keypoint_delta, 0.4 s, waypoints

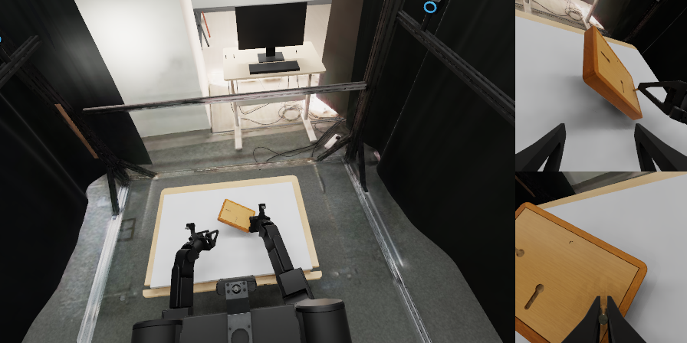R -67 1131 672, -50 50 71, 86 40 32, 6. L -244 1082 574, 47 35 81, 82 -50 -26, 58. Camera 1202, -3 76 65, 100 3 0

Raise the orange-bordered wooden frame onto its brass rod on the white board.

R527517506502470517490472511 L542523546507449501535496494
